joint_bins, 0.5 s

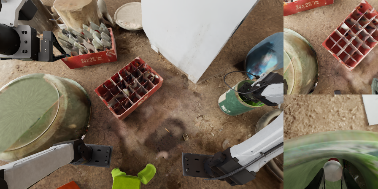R joints -37 137 65 17 0 0, 388 -548 121, 46 -36 -81, -61 -79 1, 21. L joints 13 76 98 -85 5 12, 267 297 534, 45 0 -89, 0 -100 0, 98. Camera 55 -2 789, 38 7 -92, 8 -100 -4

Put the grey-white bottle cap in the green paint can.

128 129 129 128 128 128 90 128 128 128 128 128 128 255
